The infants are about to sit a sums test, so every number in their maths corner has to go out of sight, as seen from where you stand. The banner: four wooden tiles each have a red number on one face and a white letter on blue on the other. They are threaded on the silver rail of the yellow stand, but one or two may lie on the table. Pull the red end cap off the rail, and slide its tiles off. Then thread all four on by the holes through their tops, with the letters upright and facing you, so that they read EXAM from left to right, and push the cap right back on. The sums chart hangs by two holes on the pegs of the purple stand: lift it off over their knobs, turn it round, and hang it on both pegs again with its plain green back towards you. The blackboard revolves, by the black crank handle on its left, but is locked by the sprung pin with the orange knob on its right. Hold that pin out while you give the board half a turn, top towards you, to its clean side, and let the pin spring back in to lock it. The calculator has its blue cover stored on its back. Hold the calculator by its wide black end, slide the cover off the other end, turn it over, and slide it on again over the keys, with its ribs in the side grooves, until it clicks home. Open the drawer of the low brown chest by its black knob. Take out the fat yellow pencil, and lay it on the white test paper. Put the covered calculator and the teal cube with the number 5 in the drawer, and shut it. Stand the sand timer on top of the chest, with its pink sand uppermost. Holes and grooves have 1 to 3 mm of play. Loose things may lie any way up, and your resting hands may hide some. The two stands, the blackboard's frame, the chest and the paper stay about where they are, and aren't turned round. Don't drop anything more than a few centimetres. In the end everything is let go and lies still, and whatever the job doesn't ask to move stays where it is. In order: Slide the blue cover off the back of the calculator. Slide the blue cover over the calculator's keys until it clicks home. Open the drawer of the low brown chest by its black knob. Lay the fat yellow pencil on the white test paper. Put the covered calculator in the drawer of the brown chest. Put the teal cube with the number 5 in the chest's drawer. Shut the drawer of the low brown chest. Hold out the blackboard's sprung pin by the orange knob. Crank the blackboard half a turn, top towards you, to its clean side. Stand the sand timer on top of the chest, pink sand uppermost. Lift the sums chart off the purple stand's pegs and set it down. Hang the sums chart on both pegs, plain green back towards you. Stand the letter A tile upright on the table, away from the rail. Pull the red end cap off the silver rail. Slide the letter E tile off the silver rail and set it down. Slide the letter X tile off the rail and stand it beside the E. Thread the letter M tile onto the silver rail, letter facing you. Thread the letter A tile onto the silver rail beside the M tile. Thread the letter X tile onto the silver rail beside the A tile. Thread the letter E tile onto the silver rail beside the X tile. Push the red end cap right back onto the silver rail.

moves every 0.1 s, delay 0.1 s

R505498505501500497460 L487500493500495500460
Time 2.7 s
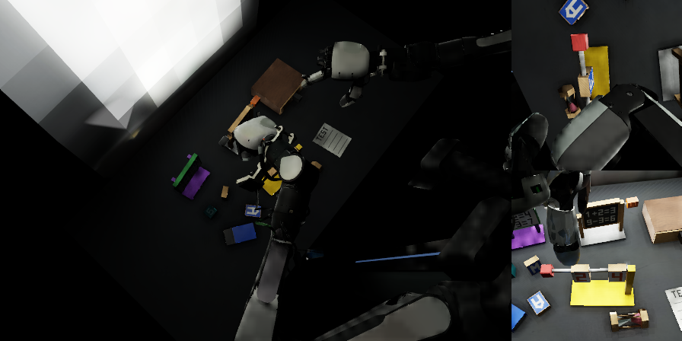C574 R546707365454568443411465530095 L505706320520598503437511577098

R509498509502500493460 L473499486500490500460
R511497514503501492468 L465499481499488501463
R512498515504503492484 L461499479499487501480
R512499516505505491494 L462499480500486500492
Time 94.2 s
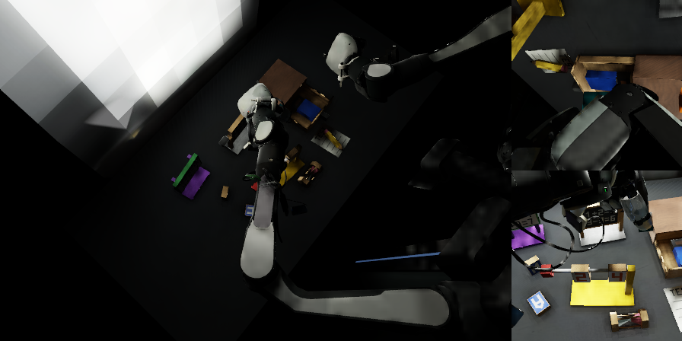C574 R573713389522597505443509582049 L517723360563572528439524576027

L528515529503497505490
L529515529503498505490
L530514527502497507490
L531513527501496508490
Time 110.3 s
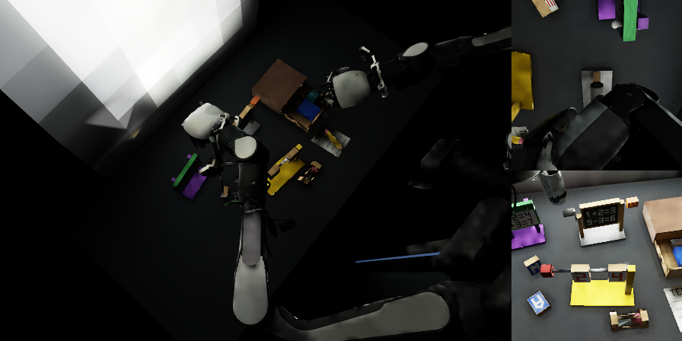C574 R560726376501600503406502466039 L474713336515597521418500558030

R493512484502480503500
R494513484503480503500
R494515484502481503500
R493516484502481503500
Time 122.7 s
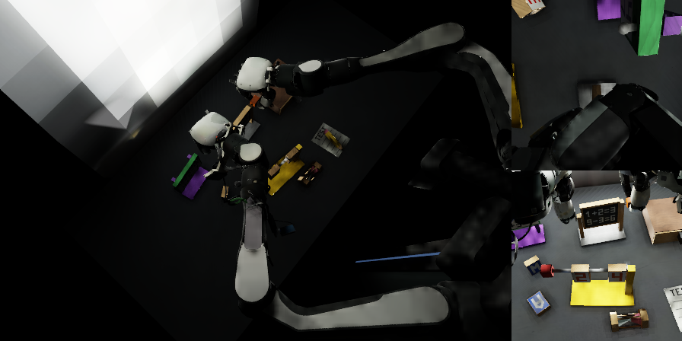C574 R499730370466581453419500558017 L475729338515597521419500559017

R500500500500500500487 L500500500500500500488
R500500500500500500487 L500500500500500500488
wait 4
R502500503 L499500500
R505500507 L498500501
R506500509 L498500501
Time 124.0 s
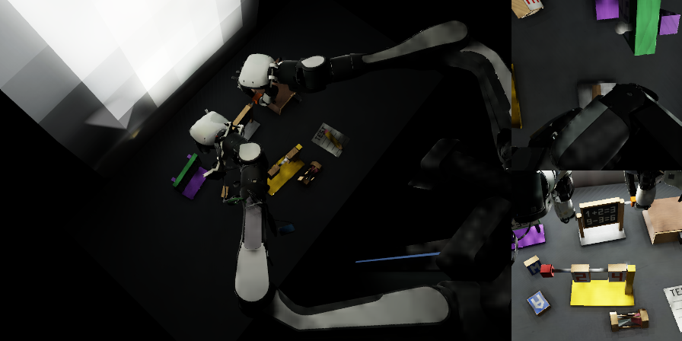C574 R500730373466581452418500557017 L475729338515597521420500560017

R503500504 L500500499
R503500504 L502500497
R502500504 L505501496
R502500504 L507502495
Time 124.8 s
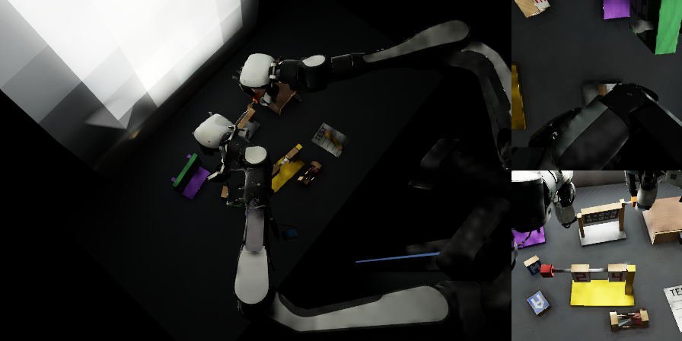C574 R501730373466581452418500557017 L478730337514597521420499560017

R501500502 L507513494
L504513496
L501513497
L499512499
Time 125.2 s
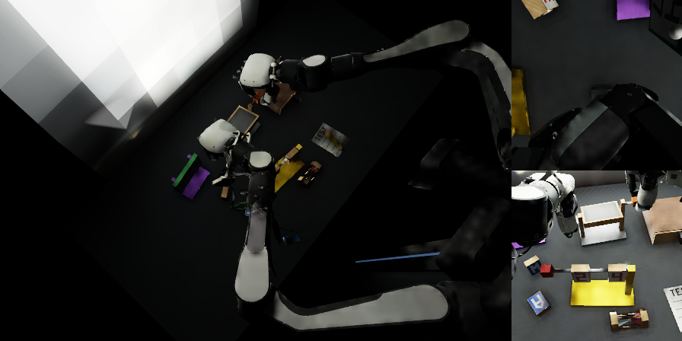C574 R501730373466581452418500557017 L480734335515596521420500560017

L497512500
L495511502
L494510503
L493508504
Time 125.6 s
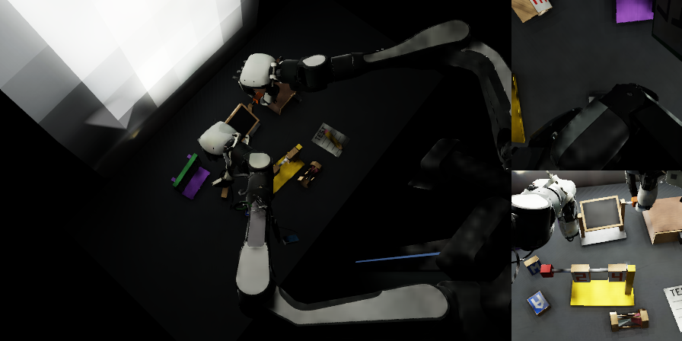C574 R501730373466581452418500557017 L479739336516596521420500560017

L493506504
L495504503
L494502502
L494502503
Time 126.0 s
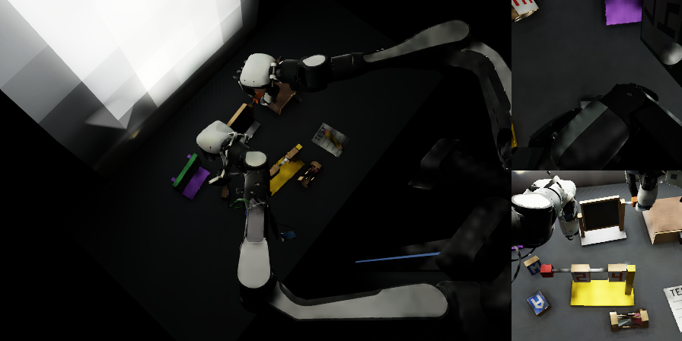C574 R501730373466581452418500557017 L477741337516596521420500560017

L496501502
L496500502
L496499502
L497499501
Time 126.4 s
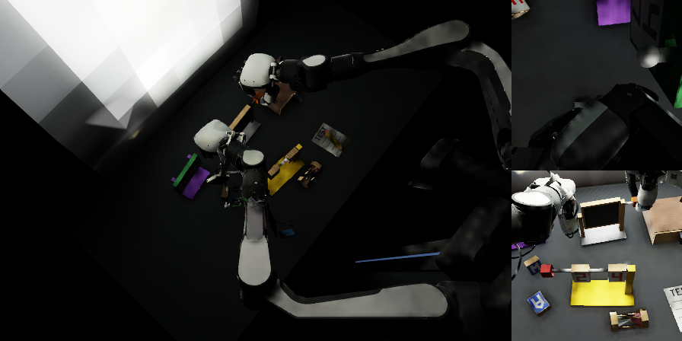C574 R501730373466581452418500557017 L475741338516596521420500560017

hold
hold
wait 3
R500500500500500500527
R500500500500500500527
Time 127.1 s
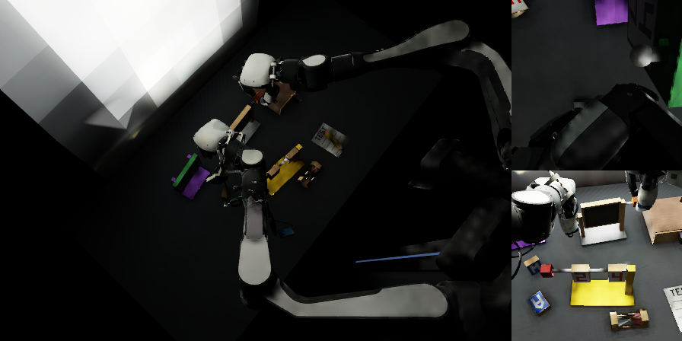C574 R501730373466581452418500557017 L475741339516596521420500560017

R500500500500500500519
R498500496500499501512
R497500493499498501508
R497500493499498500506
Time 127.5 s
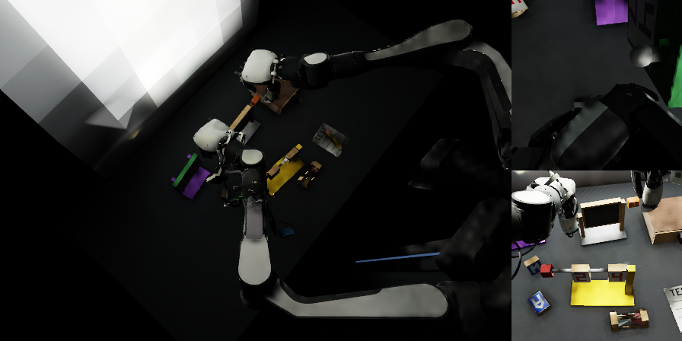C574 R502730376465582454419499559031 L475741339516596521420500560017

R498500495499499500505
R498499497500500500505
hold
hold
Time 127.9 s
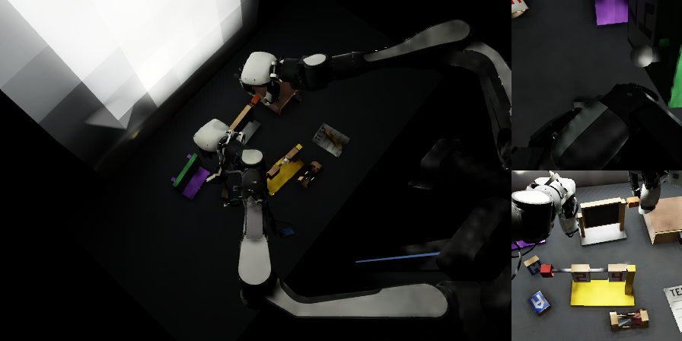C574 R502730375466582453419500558032 L475741339516596521420500560017

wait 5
R502487503
R504474506
R506464505499500502500
R511462506
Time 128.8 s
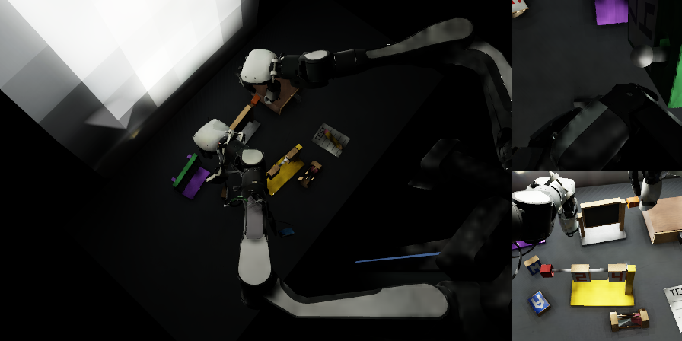C574 R502725374468582453418500557033 L475741339516596521420500560017

R522478497498502502500
R530492487497502502500
R534502483498500501500
R534505481498500501500
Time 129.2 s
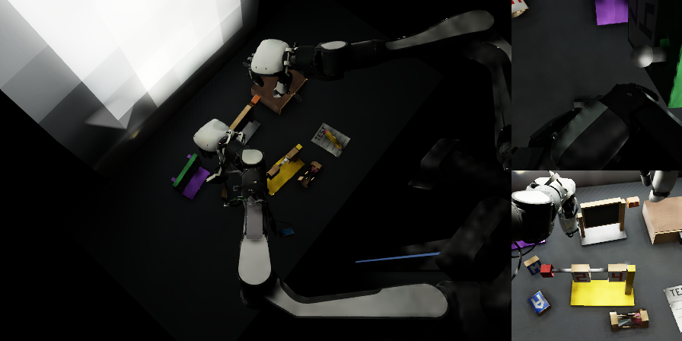C574 R510716372464579451419499559033 L475741339516596521420500560017

R534506481498501501500
R533506481498501501500
R534507480499501501500
R534507480499501501500
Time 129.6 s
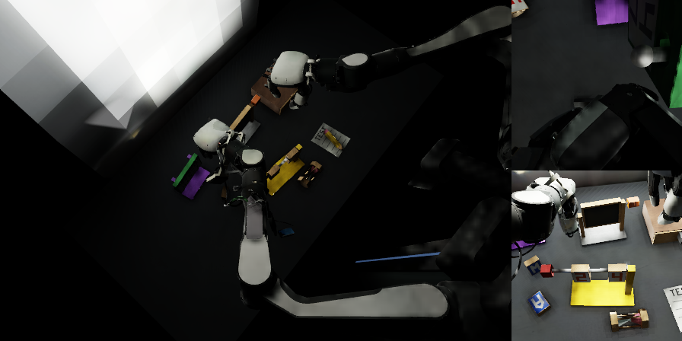C574 R521718364461577449420499560033 L475741339516596521420500560017

R533507480499500501500
R533506481499500501500
R534506481498501501500
R533506481
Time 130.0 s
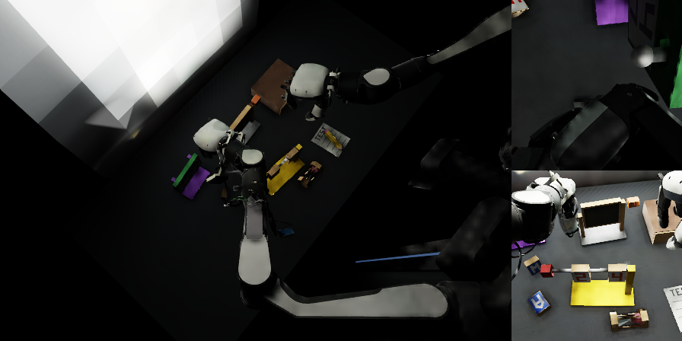C574 R533721357458574448421498561033 L475741339516596521420500560017

R534506481499501501500
R533505480498501501500
R532506482
R521503489499500500500
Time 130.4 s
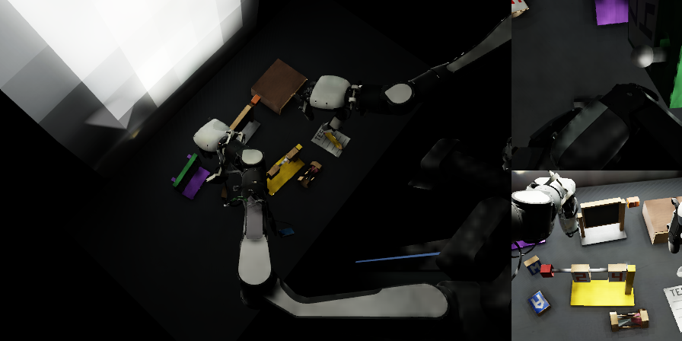C574 R545723349456572446422499563033 L475741339516596521420500559017

R517502491
R516502492500501500500
R516503492
R513502492499500500500
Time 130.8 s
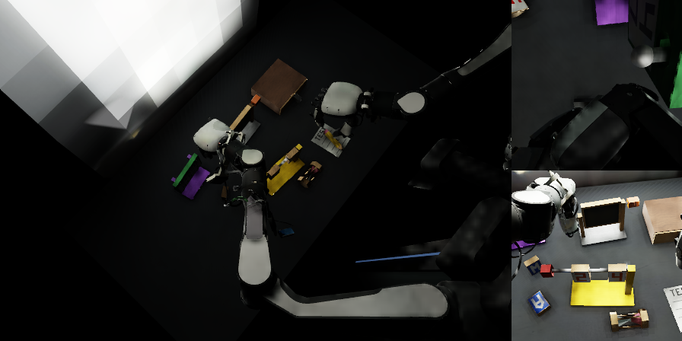C574 R552724344455571446423499563033 L475741339516596521420500559017

R511501494
R509501497
R508501497
R507501497499501500500
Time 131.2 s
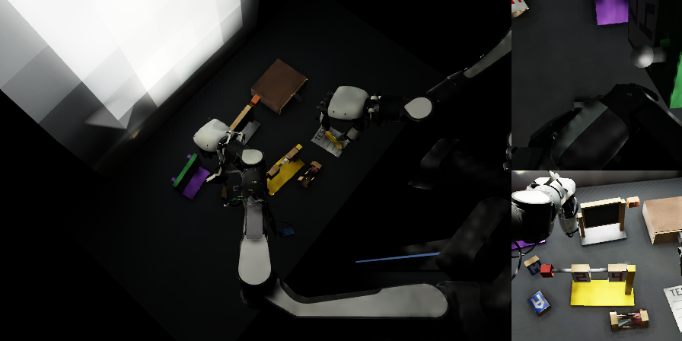C574 R555725342455571445422500563033 L475741339516596521420500559017

R508501496
R507501497
R504500499
hold
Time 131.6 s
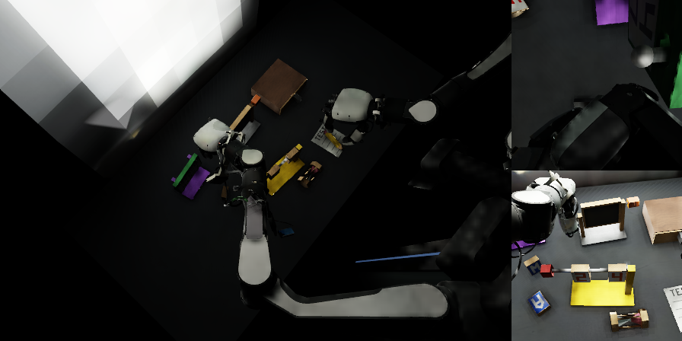C574 R557725341455570445423500564033 L475741339516596521420500559017

hold
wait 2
L500500500500500500526
L500500500500500500526
L500500501500500500519
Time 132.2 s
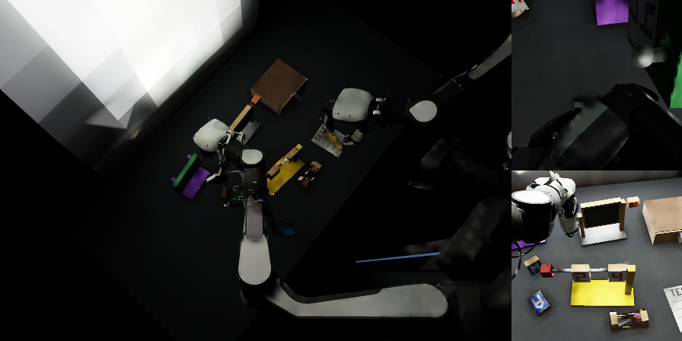C574 R557725341455570445423500564033 L475741339516596521419500559020

L501501501500500500511
L501501501500500500508
L502500501500500500506
L501500501500500500505
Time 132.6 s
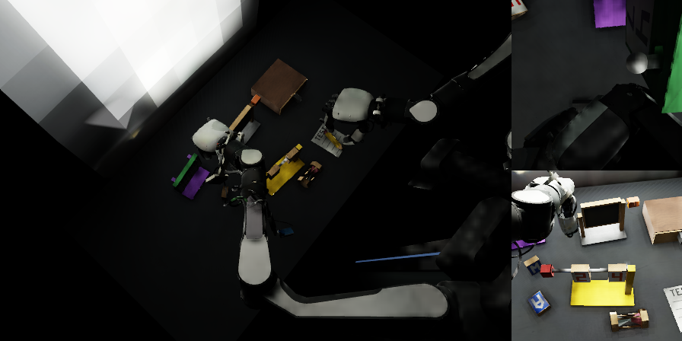C574 R557725341455570445423500564033 L474741338515597521419500559030

L501500500500500500505
L501500500500500500505
L500500500500500500505
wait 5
R500514494500500500517 L500490499
R501528489500500500517 L499479498
R502532486500499499513 L498476498
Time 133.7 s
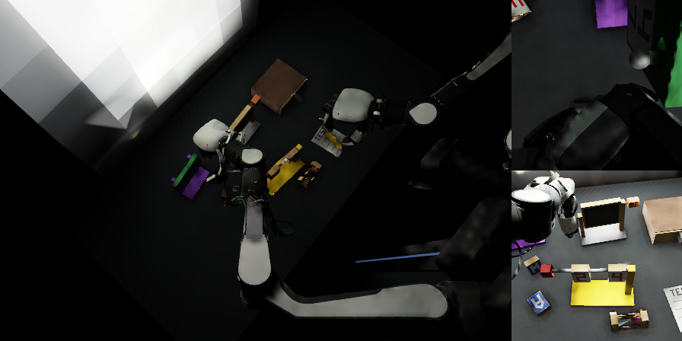C574 R557727341453570446424499564038 L475740338515597520420501559031

R501520490500499499509 L495470497
R500507496500500500506 L495466496
R499501500500500501505 L496461496
R499500502500500500505 L495459495
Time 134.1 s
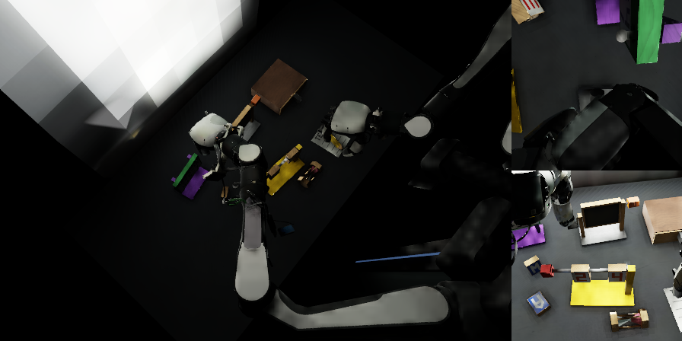C574 R558734337455570445423500564045 L474727337515597519420500560031

R500500501500500500505 L495471495
L487479489499498501500
L479482480495498503500
L477482479495496503500
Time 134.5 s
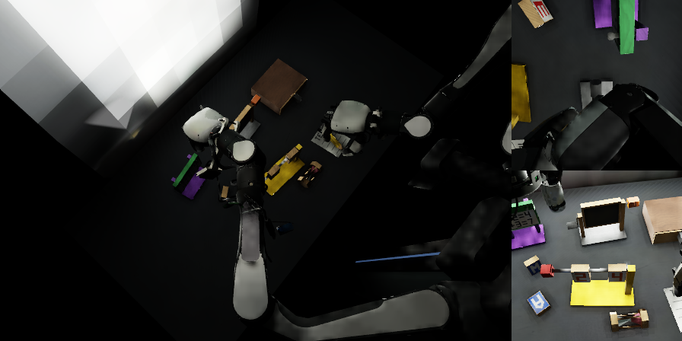C574 R558734337455570445423500563045 L472718334513598517420500560031

L473486477495495504500
L473492476495496504500
L474494477495497504500
L481496483496497502500
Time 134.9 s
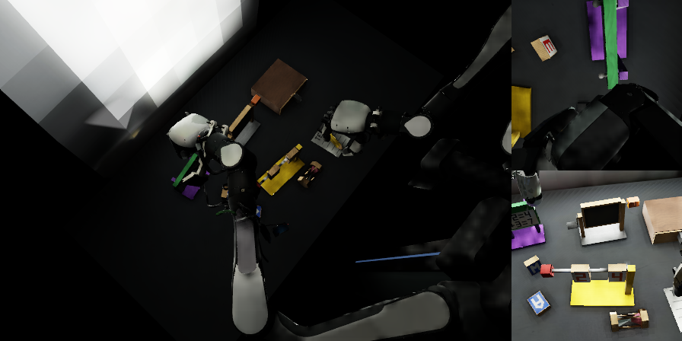C574 R558734337455570445423500564046 L463714326506599509418500558031

L484497486497497502500
L486497488497497502500
L487497488497498502500
L488498490498498501500
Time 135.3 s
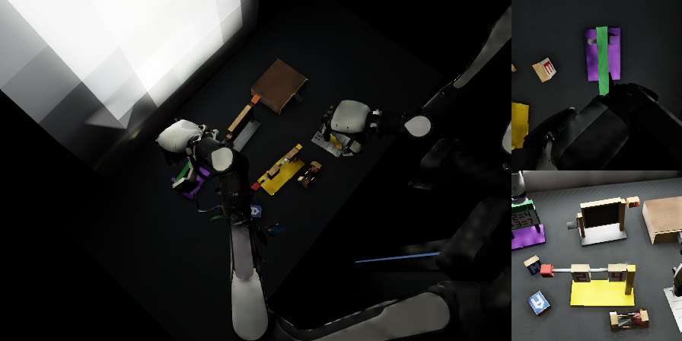C574 R558734337455570445423500564046 L456713321502600504417500556031

L490499491499498501500
L491499492499499501500
L493499493498499501500
L493499493
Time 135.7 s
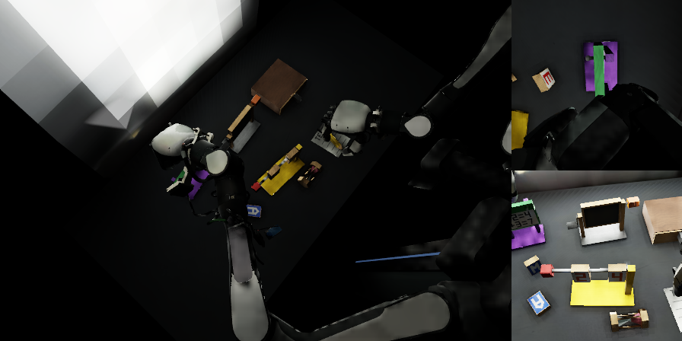C574 R558734337455570445423500564046 L453712318501600502416500554031

L493498494499499501500
L493498494
L495499496
L497499498
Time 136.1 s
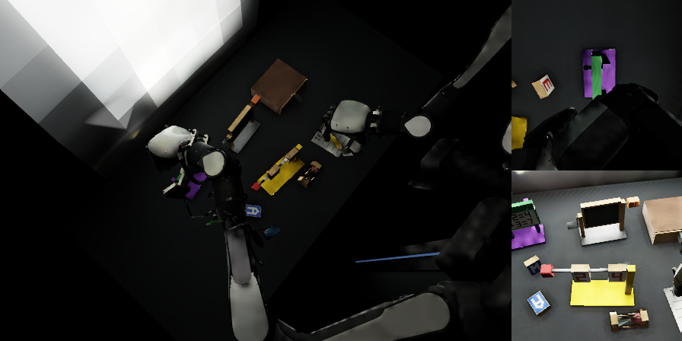C574 R558734337455570445423500564046 L451712316500600500416500554031

L499500499
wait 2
R493507493500500500507
R485513485500500500507
R481517477499500500507
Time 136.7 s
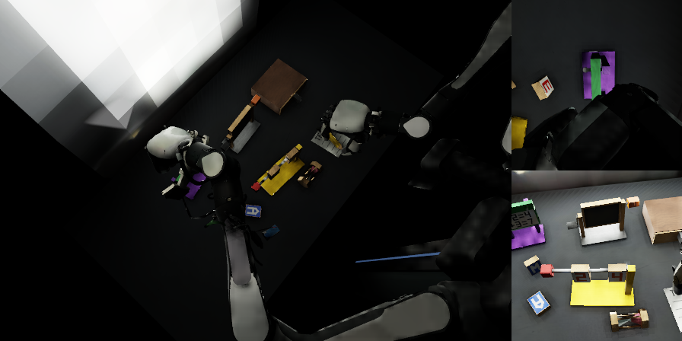C574 R556736337454571447424499565047 L451712316500600500415500553031

R480517473498499500505
R481516475499499500505
R482515479499500500505
R488510485
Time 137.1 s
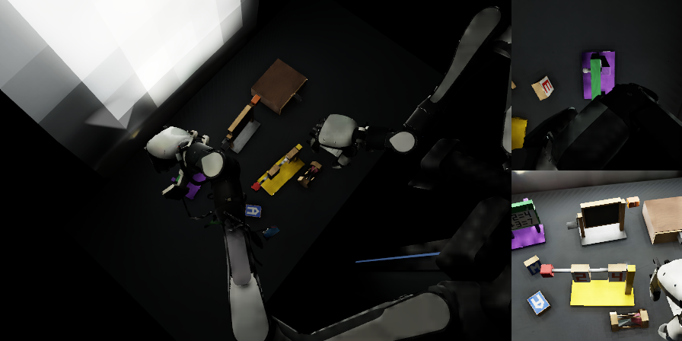C574 R550741330455571446423499564049 L451712316500600500415500553031

R493511490
R497513495
R498514498
R499513496
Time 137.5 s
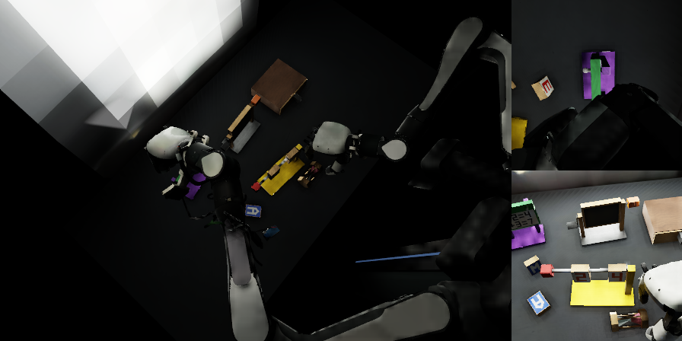C574 R547745327454570446423499564049 L451712316500600500415500553031

R498510496
R498509497
R499508497
R499508497
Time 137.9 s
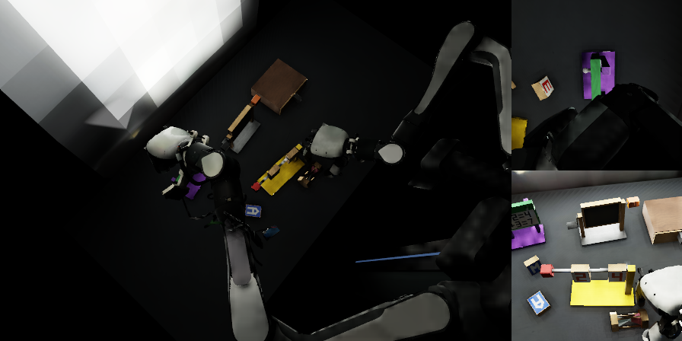C574 R546749326454570446423500564049 L451712316500600500415500553031

R499508497
R499506497
R500503498
hold
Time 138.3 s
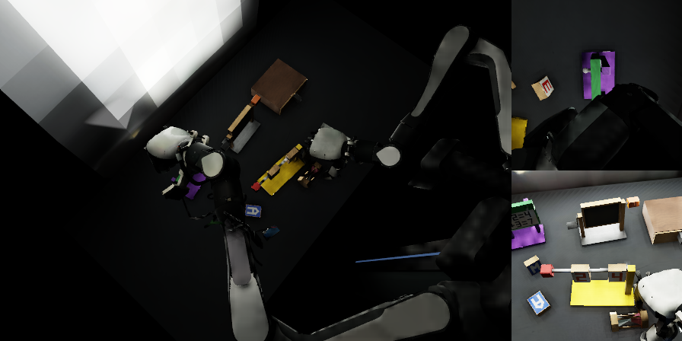C574 R546751325454570446423500564049 L451712316500600500415500553031

hold
hold
R500501500500500500460
R500501499500499500460
R500501500500500500461
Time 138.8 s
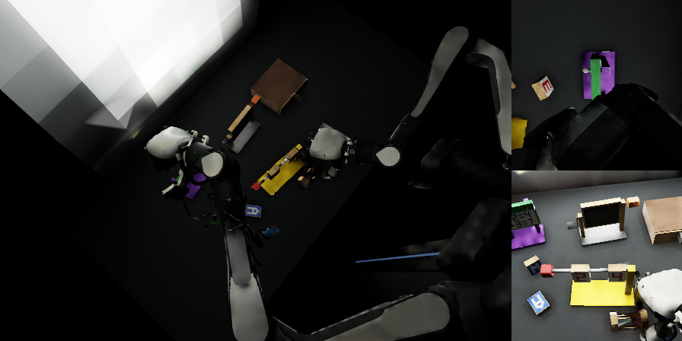C574 R546751325454570446423500564041 L451712316500600500415500553031

R500500500500500500465
R500500500500500500465
R500500500500500500465
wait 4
R500497498505495496490
R499494496509490493490
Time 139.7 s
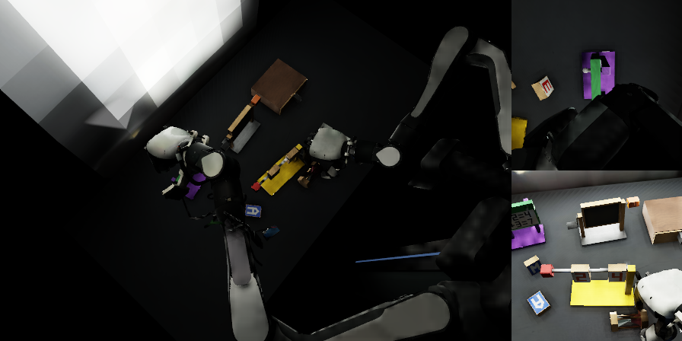C574 R546751325455572447422499563039 L451712316500600500415500553031

R498492493510488492490
R497491491510488493490
R497491489510488493490
R498491487510487494490
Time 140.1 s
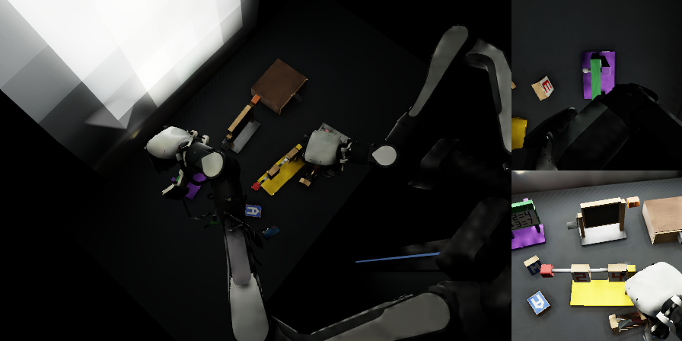C574 R545748325474586456412498548039 L451712316500600500415500553031

R497491486510487495490
R496491487511488495490
R495492487511488495490
R494492486511488496490
